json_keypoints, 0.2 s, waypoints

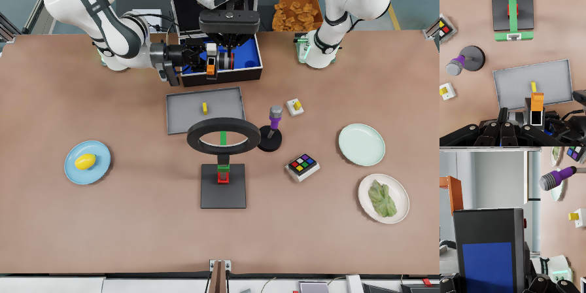R 266 -2 323, 6 100 2, -1 2 -100, 73. L 366 41 454, 4 1 -100, -6 -100 -1, 1. Camera 820 19 943, -33 -1 -94, 0 100 -1
{"right": {"points": [258.4, -121.5, 320.7, 266.2, -2.5, 369.0, 265.6, -1.0, 276.3]}, "left": {"points": [361.3, 39.8, 574.2, 365.2, 30.3, 454.2, 366.5, 50.8, 454.4]}}

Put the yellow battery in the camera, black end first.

{"right": {"points": [261.0, -122.7, 319.8, 269.6, -3.5, 347.7, 269.3, -2.6, 295.6]}, "left": {"points": [345.8, 91.5, 558.6, 348.8, 74.9, 438.5, 350.4, 110.4, 438.9]}}
